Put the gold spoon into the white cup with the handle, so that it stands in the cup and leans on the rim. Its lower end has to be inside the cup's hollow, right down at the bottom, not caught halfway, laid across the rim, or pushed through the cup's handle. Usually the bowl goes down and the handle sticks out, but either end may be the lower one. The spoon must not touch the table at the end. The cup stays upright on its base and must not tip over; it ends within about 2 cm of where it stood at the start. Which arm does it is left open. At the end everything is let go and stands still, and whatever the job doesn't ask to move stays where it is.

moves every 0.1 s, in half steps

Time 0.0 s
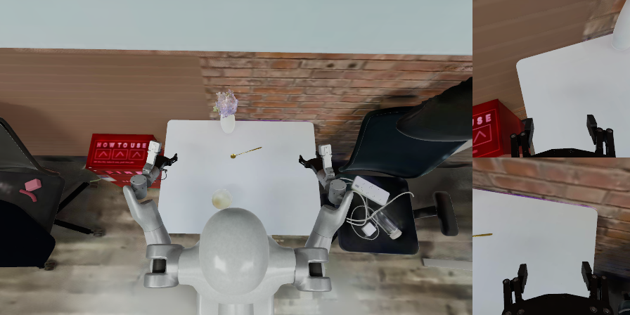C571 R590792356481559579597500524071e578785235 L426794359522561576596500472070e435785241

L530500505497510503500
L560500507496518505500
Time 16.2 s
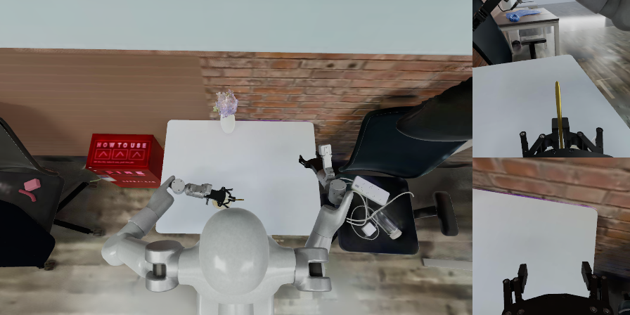C571 R590792356481559579597500524071e578785235 L505807306597518481481500402005e400764259

hold
hold
L498502499499500502523
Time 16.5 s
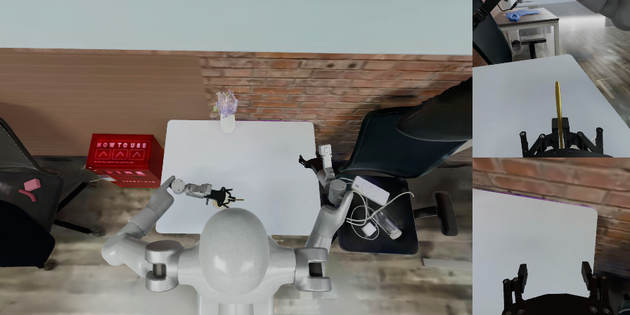C571 R590792356481559579597500524071e578785235 L505807306596519481481500402006e400764259

L498502499499500502523
L500500500500500500518
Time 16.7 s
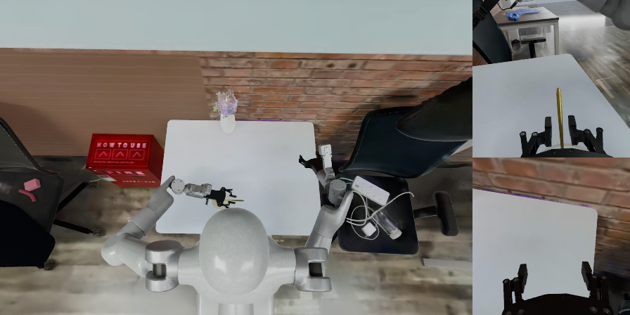C571 R590792356481559579597500524071e578785235 L505808306596519481481500402024e400764259

L501500498500500500505
hold
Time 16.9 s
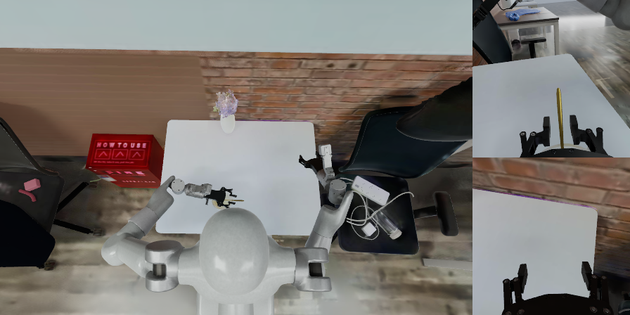C571 R590792356481559579597500524071e578785235 L505807306596519481481500402026e400764259

hold
hold
L487490502500500500523
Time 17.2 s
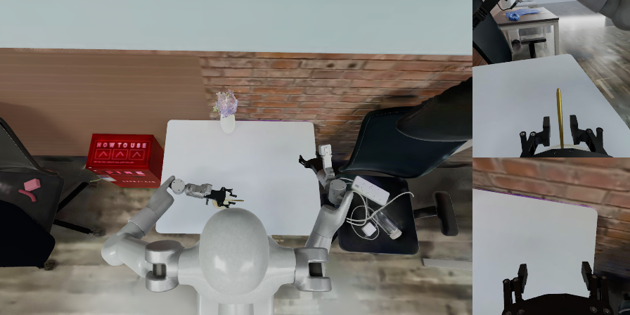C571 R590792356481559579597500524071e578785235 L504807306596519481481500402030e400764259

L478480504500500500523
L461466508502500501537
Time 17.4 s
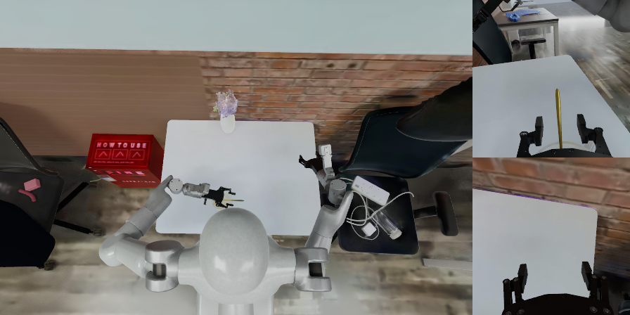C571 R590792356481559579597500524071e578785235 L502805306596519481481500402050e398762258

L453456512502500501525
L442446515502500501516
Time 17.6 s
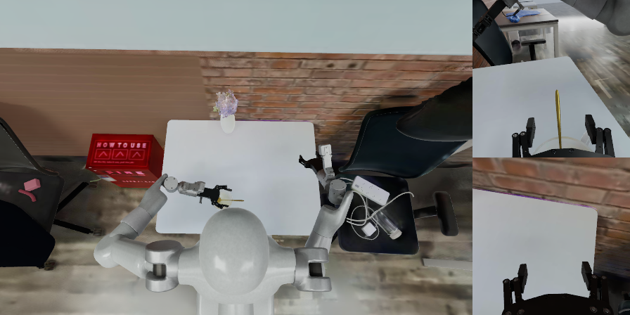C571 R590792356481559579597500524071e578785235 L498801307596519481481500402066e396759258

L436442516
L458464511e475462502
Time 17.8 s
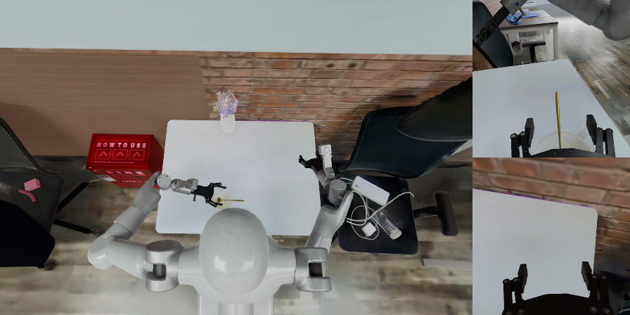C571 R590792356481559579597500524071e578785235 L491795308596519481481500402070e392755257

L486488507e489480506
hold
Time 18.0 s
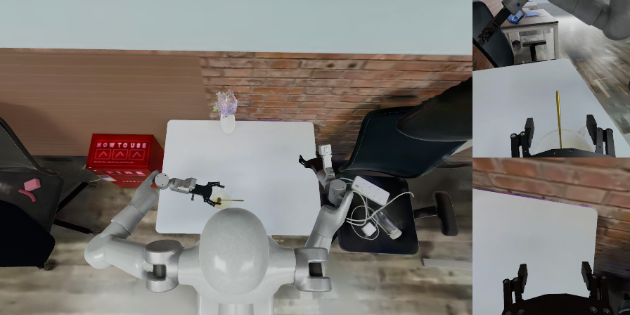C571 R590792356481559579597500524071e578785235 L490794308596519481481500402070e391753257

hold
hold
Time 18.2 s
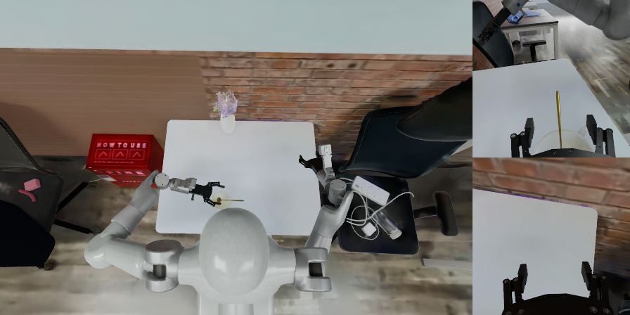C571 R590792356481559579597500524071e578785235 L490794308596519481481500402070e391753258

hold
hold
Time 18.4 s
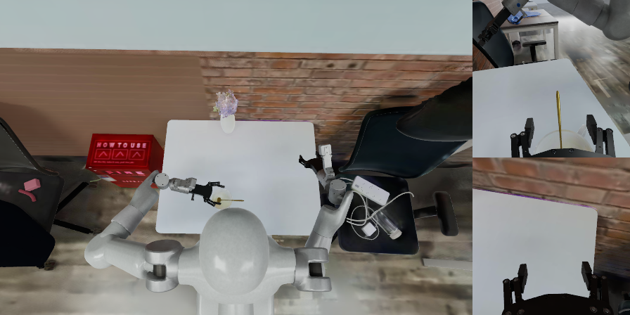C571 R590792356481559579597500524071e578785235 L490794309596519481481500402070e391753258

hold
hold
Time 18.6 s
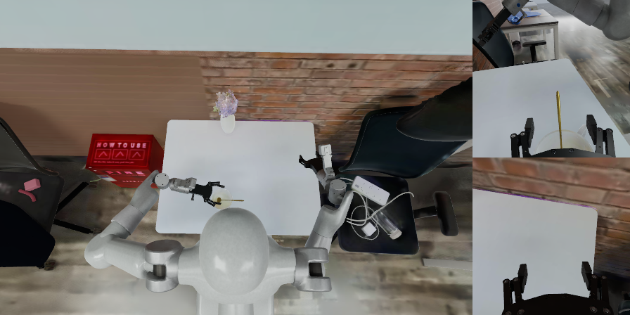C571 R590792356481559579597500524071e578785235 L490794309596519481481500402070e391753258

hold
hold
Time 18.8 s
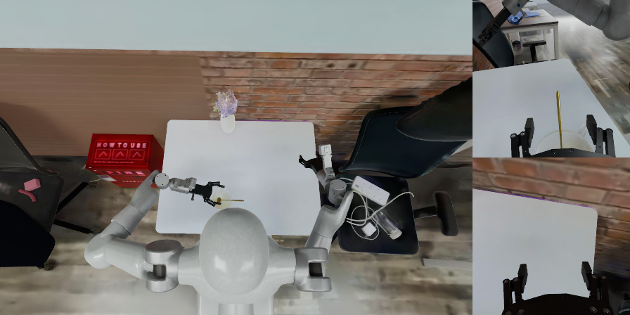C571 R590792356481559579597500524071e578785235 L490794309596519481481500402070e391753258

hold
hold
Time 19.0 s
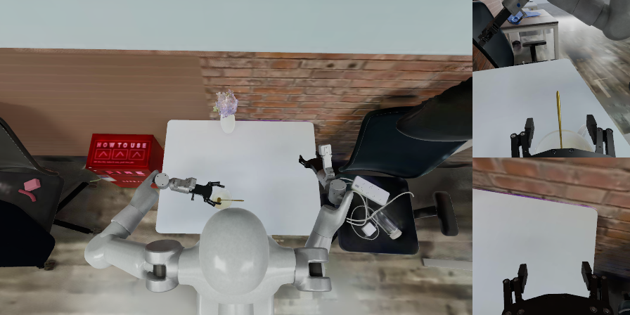C571 R590792356481559579597500524071e578785235 L490794309596519481481500402070e391753258

hold
hold
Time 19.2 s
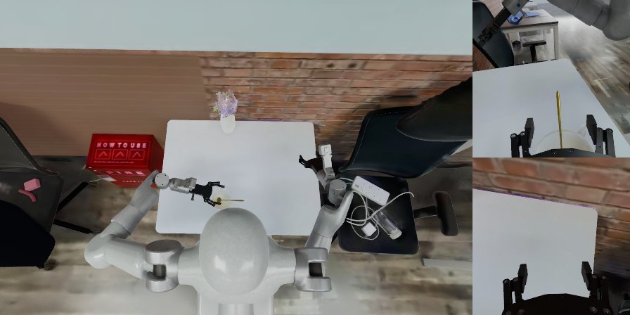C571 R590792356481559579597500524071e578785235 L490794309596519481481500402070e391753258

done
